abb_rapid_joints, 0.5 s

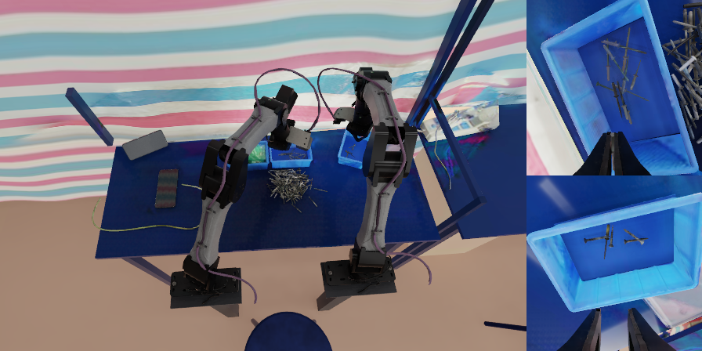R joints -6 127 116 -80 8 -60, 421 -297 116, -4 -13 -99, 81 -58 4, 17. L joints -31 129 114 -58 8 81, 423 -53 98, 16 -26 -95, -90 36 -26, 2. Camera -172 44 973, 48 -1 -88, -6 -100 -2
T_ROB_R: MoveAbsJ [-6.5,127.1,116.0,-80.2,7.6,-60.4], vmax, fine, tool0;
T_ROB_R: g_MoveTo 17.1;
T_ROB_L: MoveAbsJ [-31.3,129.4,113.6,-57.8,7.9,81.1], vmax, fine, tool0;
T_ROB_L: g_MoveTo 1.6;

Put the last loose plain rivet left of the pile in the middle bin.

T_ROB_R: g_MoveTo 18.5;
T_ROB_L: MoveAbsJ [-32.6,136.0,110.6,-47.6,9.9,77.0], vmax, fine, tool0;
T_ROB_L: g_MoveTo 0.0;
